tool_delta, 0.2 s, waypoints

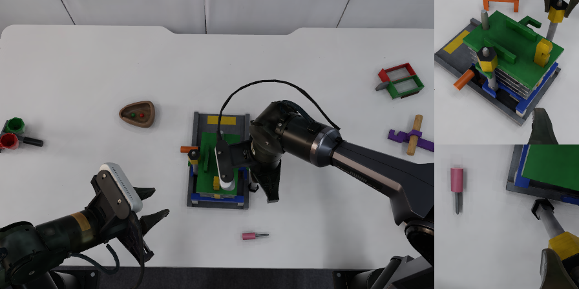R 88 705 230, 1 100 -1, -16 1 99, 25. L -111 616 142, 64 63 44, 58 -2 -81, 40. Camera 858, 0 92 38, 100 0 0

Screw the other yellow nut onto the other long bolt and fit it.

R508499506500500492475 L509487492505505496501
